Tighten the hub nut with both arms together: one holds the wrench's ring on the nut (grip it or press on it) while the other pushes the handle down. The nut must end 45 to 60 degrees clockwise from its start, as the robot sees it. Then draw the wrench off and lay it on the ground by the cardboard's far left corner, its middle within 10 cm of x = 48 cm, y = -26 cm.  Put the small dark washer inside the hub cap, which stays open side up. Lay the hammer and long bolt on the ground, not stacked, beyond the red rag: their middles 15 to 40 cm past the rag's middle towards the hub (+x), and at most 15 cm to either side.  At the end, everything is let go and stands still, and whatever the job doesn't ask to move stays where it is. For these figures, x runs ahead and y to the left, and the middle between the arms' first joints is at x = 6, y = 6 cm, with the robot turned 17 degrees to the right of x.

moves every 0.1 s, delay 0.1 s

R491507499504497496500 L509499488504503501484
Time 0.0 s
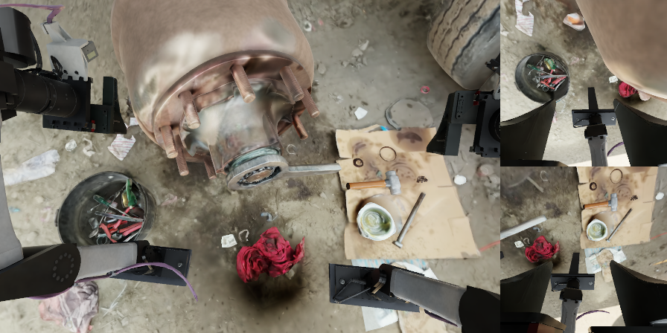C570 R593606299505589546600499492087 L418608315504590542599502487087

R481515498508493493500 L517498476507507501484
R479512494509493492500 L519493473509507501491
R477508491511493491500 L521485470513508501483
R477509493513493490500 L522487469514508502484
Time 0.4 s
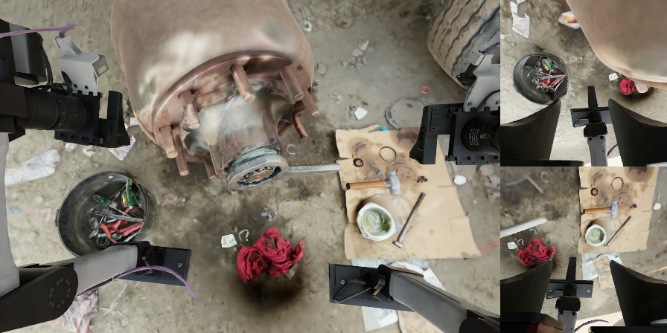C570 R586613299506584553600492501087 L423608307507588547598503480064

R480510493510494491500 L520492473511507502491
R481511493510494491500 L519492472511506501483
R480512496512494490500 L520493471512506501483
R482511494511495491500 L517494474511505501491
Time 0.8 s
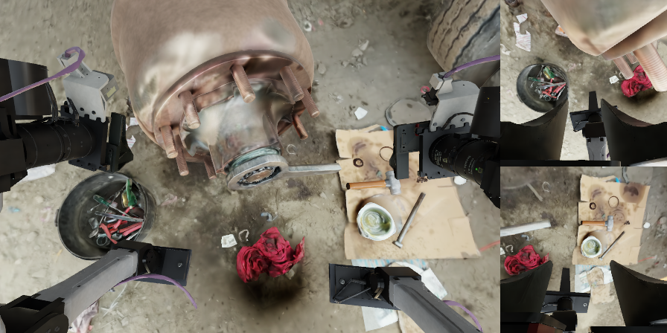C570 R578619298507577564598482511087 L432607297512583554594507468039

R483511494511495490500 L518493474512505501482
R482512495513495490500 L520495475513505501483
R485511495511496491500 L517496479511503501490
R485511495512496491500 L517496481512501501485
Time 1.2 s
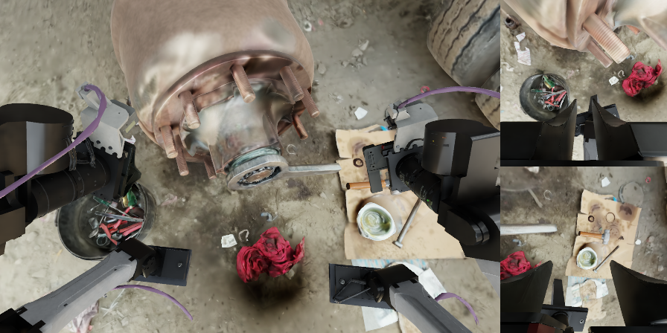C570 R569625297506569572594471519087 L441607286519577561588513455022

R483511497514496490500 L521497483514500501485
R485510496511496491500 L516498487512498500493
R487511496512497490500 L516498492514496498496
R484511498514496490500 L521497493516497498500
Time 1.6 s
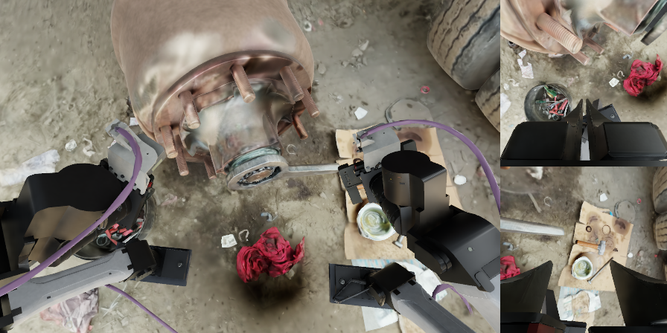C570 R562630296505559581588460524087 L450608279524571566582521447000

R487509496512497491500 L519498494514498498500
R488509496512496489500 L523498498515498496500
R485509498514495489500 L529500499516500497500
R487508497512495489500 L526500500514501497500
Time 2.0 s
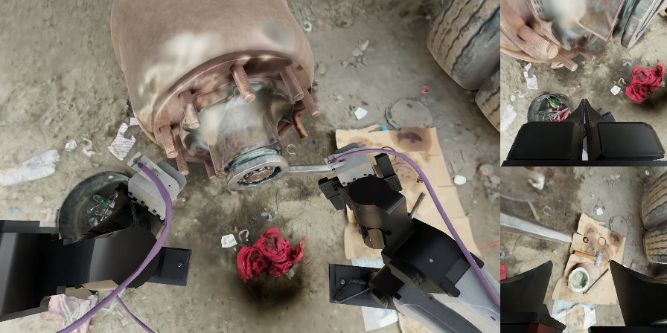C570 R552637295501547588581448527087 L460610274530562573577529443000

R488510496512496488500 L529501502514502497500
R485510497513495488500 L532503503515505498500
R488511497511495488500 L526501502513505499500
R488514496510495486500 L525503503514506503500
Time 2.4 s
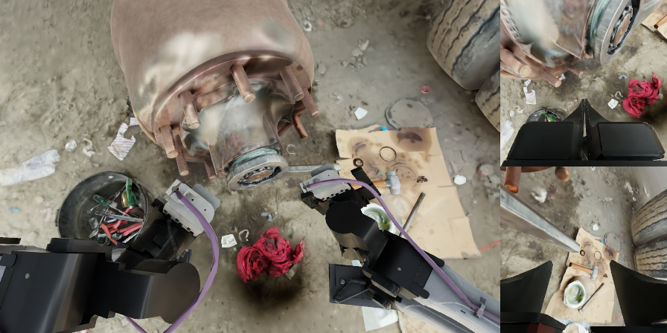C570 R546641294497537593575440526087 L471613274535554577575532443000

R486512497511495487500 L527503503514507503500
R486512496510495486500 L526504503513508505500
R495508497507497488500 L513502503511505506500
R497505497506498490500 L510500502510505506500
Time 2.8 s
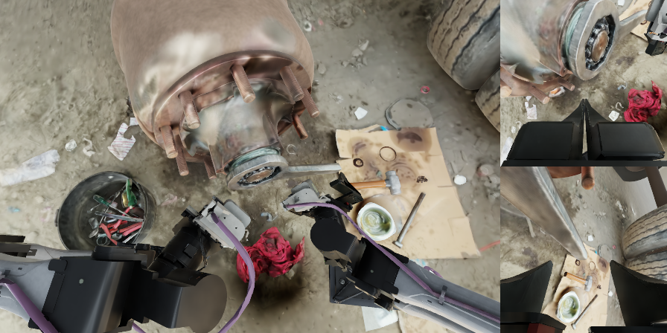C570 R540646294493527596567430525087 L481616274541546579571538440000

R495503498506498492500 L511499502509504503500
R493505497505497492500 L512500502508504503500
R495505497504498492500 L509501501507503504500
R496503497504498494500 L508500501507503503500
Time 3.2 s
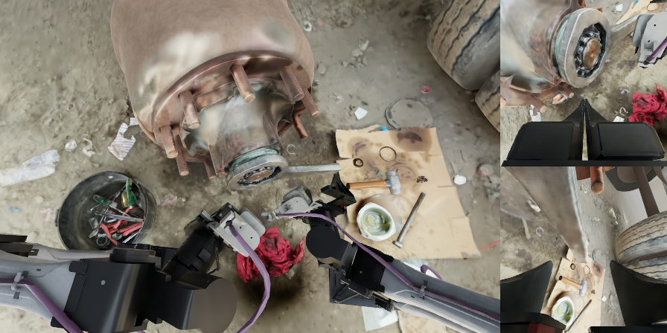C570 R537648293491522597562425523087 L485617274544542579567543440000

R496502498504498495500 L507499501506503502500
R496502498504498495500 L506499501506502502500
R495503498503498495500 L506499501505502502500
R495503497503498495500 L507500500505502502500
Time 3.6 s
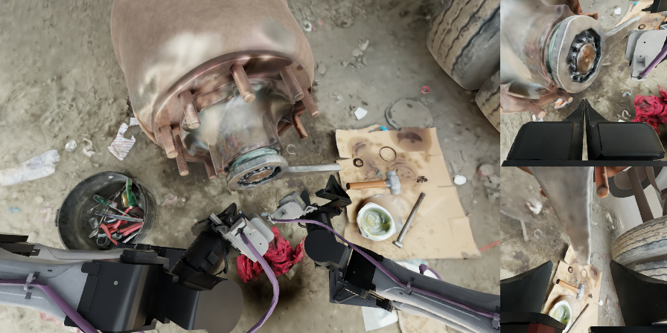C570 R536649293489520597560423522087 L488617274546540579565545439000

R497501498502499496500 L504499500504501502500
R499500498502500497500 L501498500503501502500
R500498498 L499497501
R500498498 L499497501
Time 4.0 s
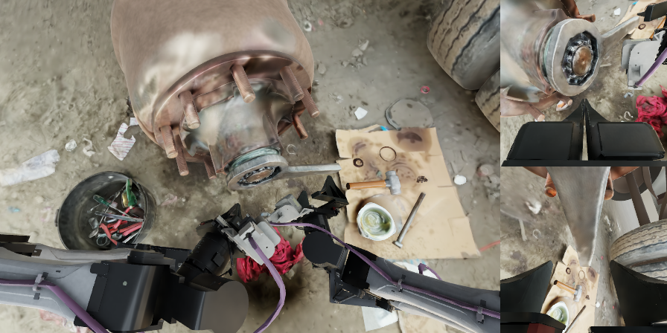C570 R535650293489519598558421522087 L489618274546540579564548439000

R500498498 L499497501
R500498498 L499496500
R500498499 L499496500
L499497500
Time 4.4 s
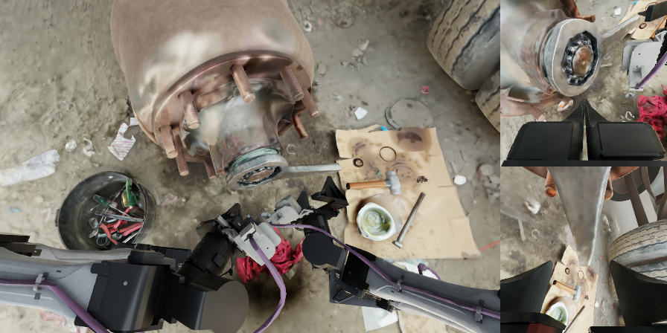C570 R535650293489518598557421521087 L489618274546539580563549440000

L499497501
L499498500
hold
hold
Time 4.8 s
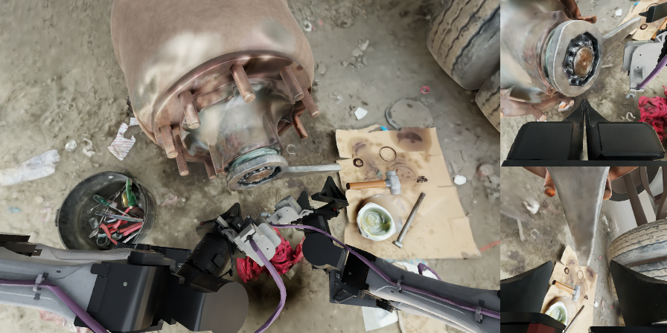C570 R535650293489518598557421521087 L489617274546538580563549440000

hold
hold
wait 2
R502503509501498500500 L499500507
R505507518502496500500 L497500515
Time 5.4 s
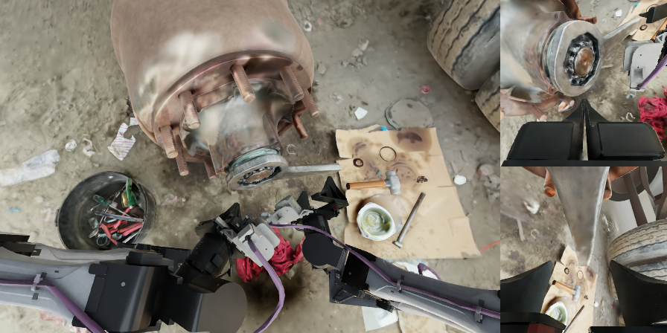C570 R535649293488516598559422520087 L489617274547538580564548440000

R506513525502494497500 L495500518
R505517526501492494500 L493501519
R498515525499492494500 L494502515500502503500
R493512523498492494500 L496503513500502503500
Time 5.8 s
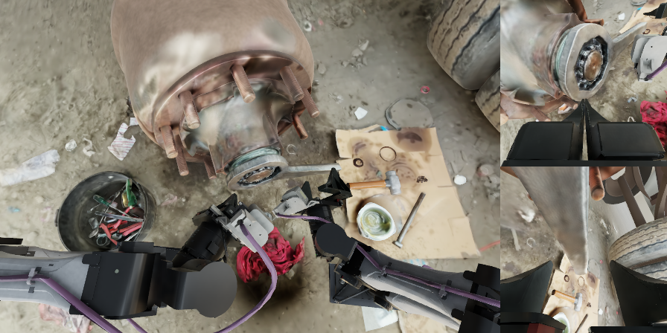C570 R539652301488512599560422517087 L487616280546536581566547441000

R488506523499494496500 L496503513499502503500
R485500525500495499500 L496503513499502502500
R485495521501496501460 L498502508499502502500
R488492515501497502460 L500502504499503502500
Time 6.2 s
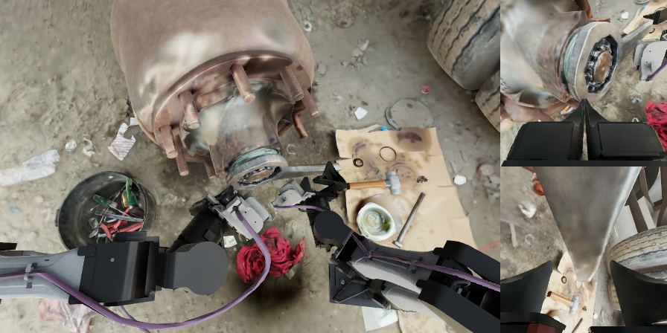C570 R537656306485515598555419521071 L485616283546536581565548441000

R491492510501497502460 L502502502
R493493509501498502460 L501502502
R494493508501499502460 L501502502
R493493508501498502467 L501502502
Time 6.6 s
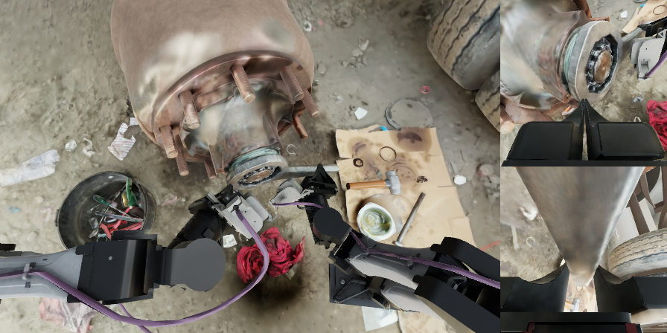C570 R537655307484515598556420521033 L485617284547537580563549440000

R493493508501498501467 L501502501
R493493507502498501467
R491501502500498505490 L498498505
R489509497498498508490 L495496509
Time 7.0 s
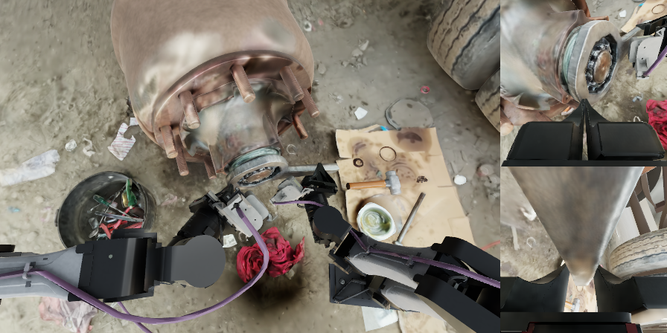C570 R537656307484515598557420522033 L485617284548538579563548439000

R481517493496497513490 L494493512
R477524490494498517490 L493491515
R470527487492497520490 L495491515502496502500
R467528486491496520490 L497491514503495503500
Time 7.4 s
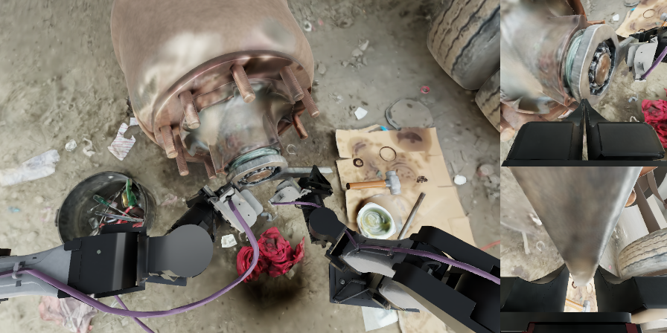C570 R532661306482516597566429524033 L486615285553538575561544434000

R464526484490495521490 L498492514503494504500
R461524483490495522490 L498492515503493504500
R457522482490494523490 L499493515503493504500
R453520480490493524490 L499493515503493504500
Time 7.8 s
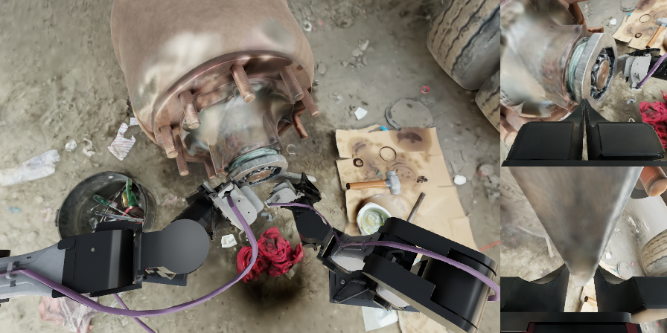C570 R524668303479520596580447529033 L487611285555537575561543434000

R450516479491492524490 L499494515503492505500
R447513478491491525490 L499495515503492505500
R445509477491490526490 L500497515503492505500
R443505476492489526490 L499498515503493505500
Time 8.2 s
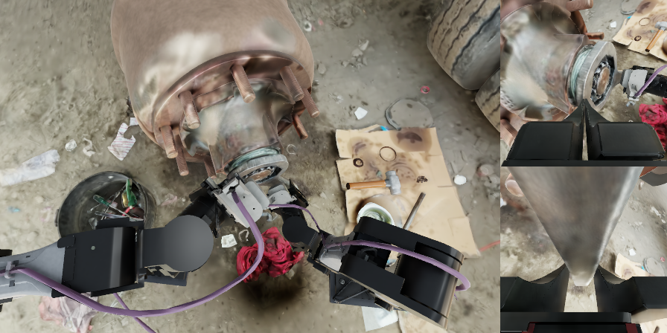C570 R516672300475521595587463531033 L489609286554537575562543434000

R443501476492489526490 L499500515503493505500
R442498475492488526490 L499502514502493505500
R444494476493488525490 L499504514502493506500
R445492476493488524490 L498505514502493506500
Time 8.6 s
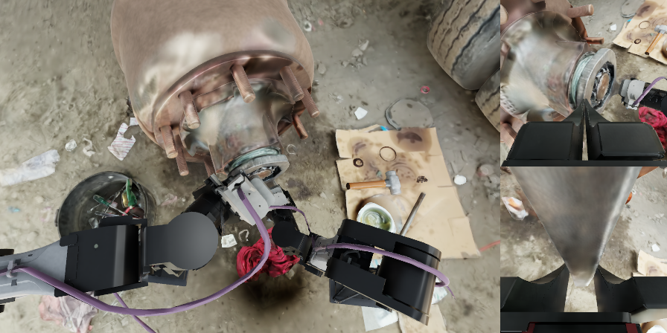C570 R508675298472521594592478533033 L491607287555536576562543435000

R447489477494487523490 L498507514502493506500
R448488477495487522490 L497508513501493507500
R451487478496487521490 L496509513501493507500
R453486479496487520490 L496508513501493507500
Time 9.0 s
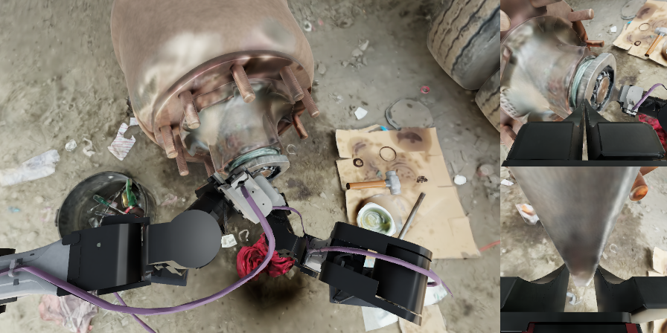C570 R503675296470522593594488533033 L492606287555536576562543435000

R456485480497487517490 L495510512501493507500
R459485481497487516490 L495511512501493507500
R460485481497487516490 L497511509501493507500
R460485481497487515490 L500512505501493507500
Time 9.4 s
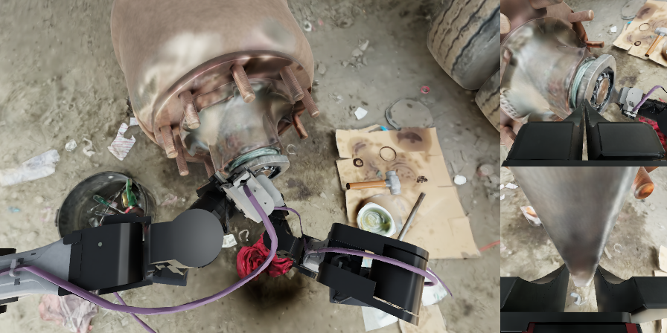C570 R503676296469521593594489533033 L493606287555536576562543435000

R468487486498491513514 L502511491502493506514
R477489490499494510505 L504509476502494505507
R483491493500496507500 L505510472501495505500
R498496501501501502532 L494500474502496498518
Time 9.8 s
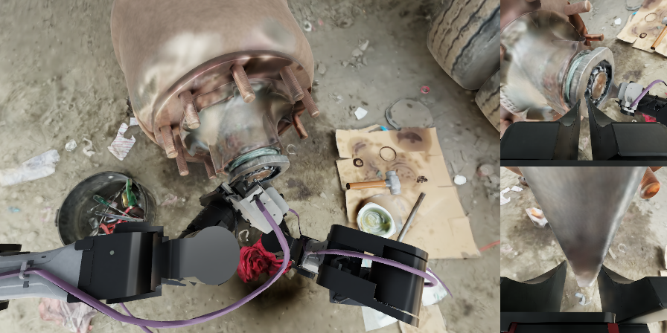C570 R501675295469521593594493533040 L493612282549540577558551436005

R507499506501504498535 L481487479503496492522
R511487506503505498521 L468482482504497490533
R517477505505506496500 L461484484505497491521
R516476505505506498500 L473490491504497494512
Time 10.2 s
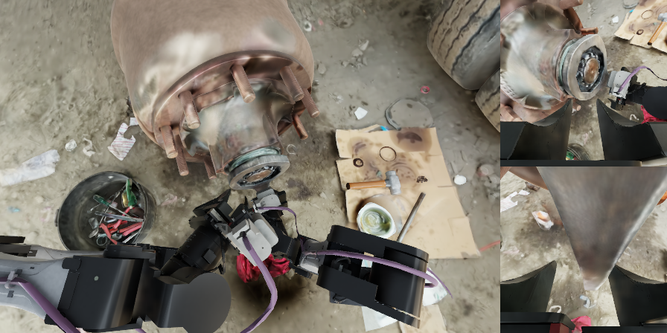C570 R497671295465519592593495536075 L485608274552535578560550437047

R516474504506506498500 L478492493503497495521
R518479503505506496500 L478496492503497497520
R518478502505506495500 L477495491503498496511
R517485502504506496500 L485493495502497494500
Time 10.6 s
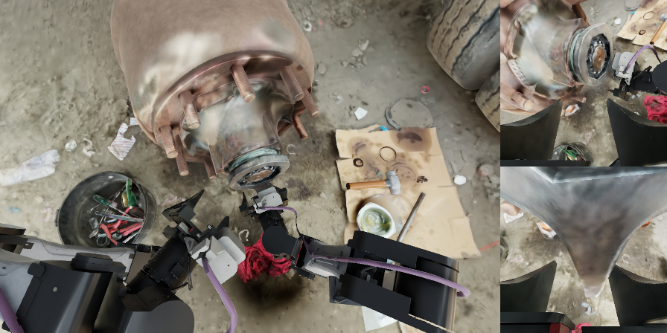C570 R497662296464513592593497536075 L478607271554533578560551438067

R517489502504506496500 L488494496502497494520
R516492502503506495500 L489496496502498496520
R516490502503506496500 L489495495502498496512
R516490501503506496500 L489494496502498495500
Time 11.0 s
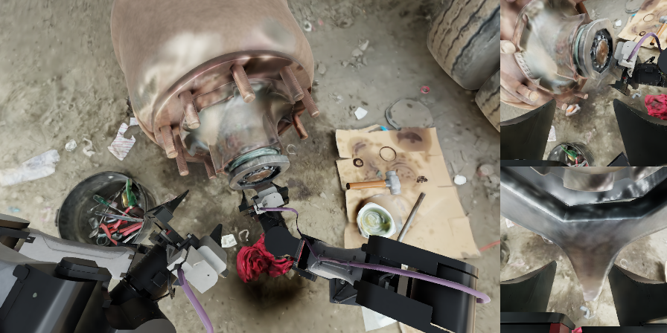C570 R497657296464510593593496537075 L474607270554531578560551439087

R515492502503506496500 L492493496502498494500
R515493502503506496500 L492491497501498493500
R515493502502507496500 L492490497501498493500
R514492502502507497500 L493489497501498493500
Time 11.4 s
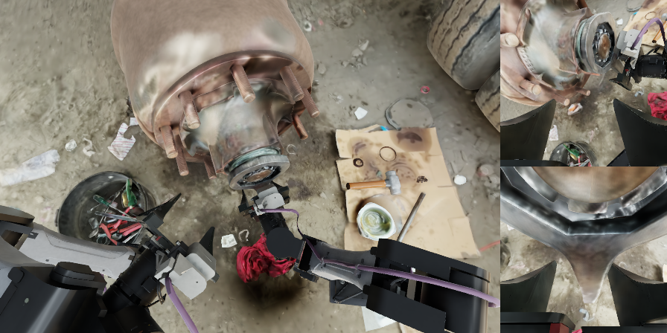C570 R497655296464509593593494537075 L470607269554530579559553439087

R514494502502506498500 L497488498500498492500
R514497503502506497500 L501486499500498491500
R515500503501506497500 L502486499500498493500
R515500503501506497500 L501487499500499494500
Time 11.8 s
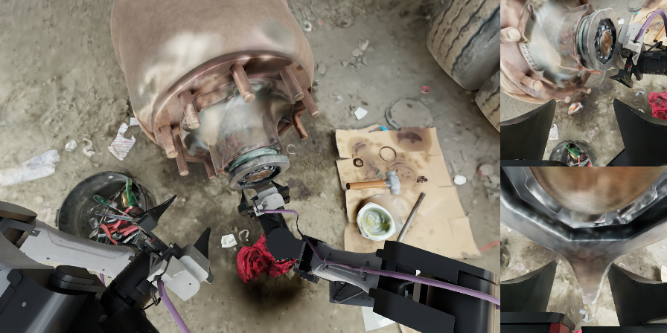C570 R497653296464508593593494536075 L469608268554529579561552440087

R514500502501506497500 L501487499500499494500
R514500502501506497500 L502488499501499495500
R513501502501505498500 L501490500501499496500
R511503501500504498500 L500494500
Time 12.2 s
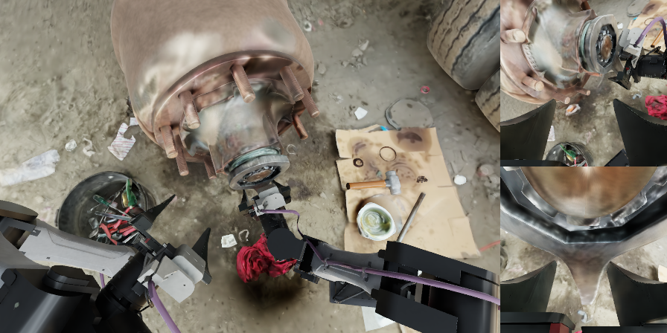C570 R498652296467507594594494533075 L469605268555527579564548440087

R508505500500503498500 L500497500
R506505499
R505505499
R502504499
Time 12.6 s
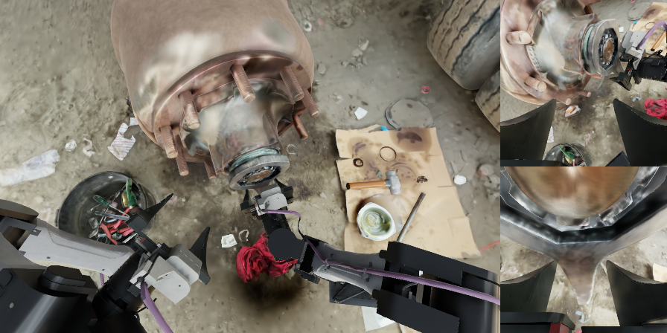C570 R500652296470507595595492530075 L469604268555525580565548441087

R500503499
hold
R499502499
R499502499
